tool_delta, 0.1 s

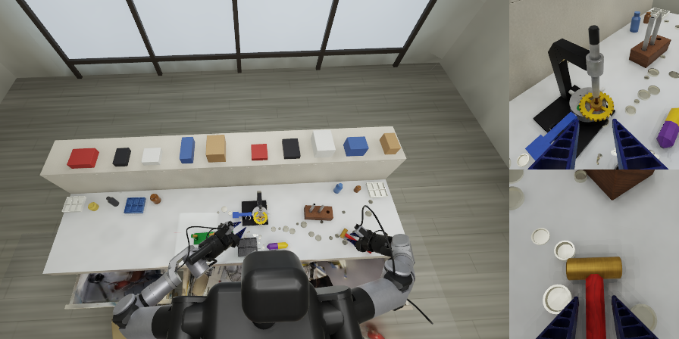R 503 1300 315, -51 76 40, 62 0 79, 33. L -63 1128 328, 67 37 64, 69 0 -72, 34. Camera 1317, 0 87 49, 100 0 0

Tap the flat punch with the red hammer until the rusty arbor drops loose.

R500500505500499500501 L500500500
